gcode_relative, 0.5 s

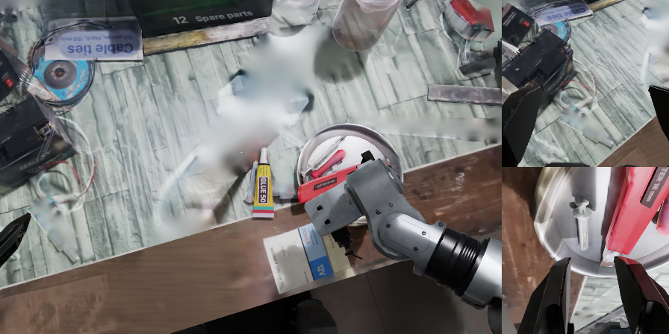R 283 -178 56, 18 -23 -96, 88 47 6, 31. L 219 290 190, 75 -28 -59, -32 -95 5, 82. Camera 159 1 713, 22 -1 -98, 3 -100 1

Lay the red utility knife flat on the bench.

T1 G91 G1 X10.9 Y30.3 Z5.9 A3.3 B-2.5 C-4.7 S46.6
T2 G91 G1 X0.0 Y0.0 Z0.0 A0.0 B0.0 C0.0 S81.8
